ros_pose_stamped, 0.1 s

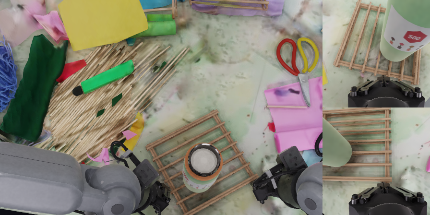R 320 -237 11, 19 25 -95, 54 -83 -11, 0. L 302 -38 13, 22 -36 -91, -74 -66 8, 0. Camera 121 -28 1081, 34 1 -94, 3 -100 0
right_pose: {position: {x: 0.3201, y: -0.2365, z: 0.0108}, orientation: {x: -0.949, y: -0.272, z: -0.127, w: 0.094}}
right_gripper: {position: 0.0000}
left_pose: {position: {x: 0.3017, y: -0.0382, z: 0.0130}, orientation: {x: 0.895, y: -0.390, z: 0.175, w: 0.124}}
left_gripper: {position: 0.0000}

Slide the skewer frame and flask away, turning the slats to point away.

right_pose: {position: {x: 0.3536, y: -0.2489, z: 0.0129}, orientation: {x: -0.941, y: -0.297, z: -0.130, w: 0.100}}
left_pose: {position: {x: 0.3115, y: -0.0538, z: 0.0136}, orientation: {x: 0.899, y: -0.379, z: 0.184, w: 0.119}}
left_gripper: {position: 0.0003}
